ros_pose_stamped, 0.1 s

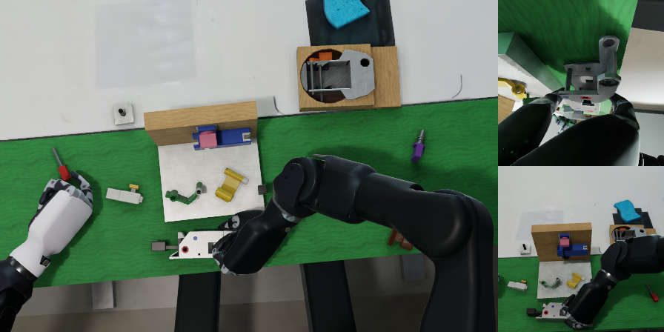R 334 64 27, 18 69 -70, -98 14 -11, 44, tips 6 90 174, 8 152 188, -6 94 121, -25 98 124, -43 98 120. L 453 326 35, 77 27 -57, 35 -93 3, 24, tips 4 117 162, 5 166 168, 14 113 108, 34 116 106, 51 119 104. Camera 306 23 1218, 13 -1 -99, -5 -100 0
right_pose: {position: {x: 0.3336, y: 0.0637, z: 0.0274}, orientation: {x: -0.620, y: 0.684, z: 0.209, w: 0.322}}
right_gripper: {position: 0.0444}
right_thumb: {thumb_x: 0.0064, thumb_y: 0.0901, thumb_z: 0.1740}
right_index: {index_x: 0.0079, index_y: 0.1523, index_z: 0.1879}
right_middle: {middle_x: -0.0064, middle_y: 0.0943, middle_z: 0.1206}
right_ring: {ring_x: -0.0246, ring_y: 0.0977, ring_z: 0.1238}
right_little: {little_x: -0.0429, little_y: 0.0984, little_z: 0.1200}
left_pose: {position: {x: 0.4527, y: 0.3262, z: 0.0350}, orientation: {x: -0.871, y: -0.166, z: -0.456, w: 0.069}}
left_gripper: {position: 0.0240}
left_thumb: {thumb_x: 0.0044, thumb_y: 0.1174, thumb_z: 0.1625}
left_index: {index_x: 0.0052, index_y: 0.1657, index_z: 0.1678}
left_middle: {middle_x: 0.0139, middle_y: 0.1127, middle_z: 0.1083}
left_ring: {ring_x: 0.0345, ring_y: 0.1157, ring_z: 0.1062}
left_little: {little_x: 0.0512, little_y: 0.1194, little_z: 0.1043}

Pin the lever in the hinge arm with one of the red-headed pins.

right_pose: {position: {x: 0.3366, y: 0.0622, z: 0.0274}, orientation: {x: -0.619, y: 0.685, z: 0.207, w: 0.324}}
right_gripper: {position: 0.0000}
right_thumb: {thumb_x: 0.0064, thumb_y: 0.0896, thumb_z: 0.1742}
right_index: {index_x: 0.0079, index_y: 0.1519, index_z: 0.1879}
right_little: {little_x: -0.0429, little_y: 0.0984, little_z: 0.1199}
left_pose: {position: {x: 0.4568, y: 0.3265, z: 0.0293}, orientation: {x: -0.870, y: -0.167, z: -0.458, w: 0.067}}
left_gripper: {position: 0.0239}
left_thumb: {thumb_x: 0.0044, thumb_y: 0.1177, thumb_z: 0.1624}
left_index: {index_x: 0.0052, index_y: 0.1652, index_z: 0.1677}
